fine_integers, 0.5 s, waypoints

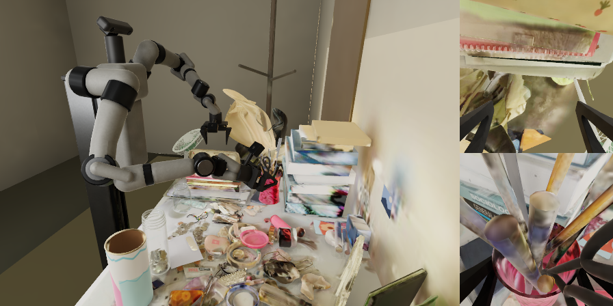R 536 -122 144, 79 50 -36, 54 -84 0, 76. L 314 179 172, 1 0 -100, -100 0 -1, 89. Camera 485 -963 539, -9 94 -34, 100 10 0
53644,-12169,14371,-22626,-6533,-15538,7585,31440,17873,17160,-22126,22171,-171,8894

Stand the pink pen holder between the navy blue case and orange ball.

54771,7349,11876,-19239,-10667,-13327,6028,31440,17873,17160,-22126,22171,-170,8894
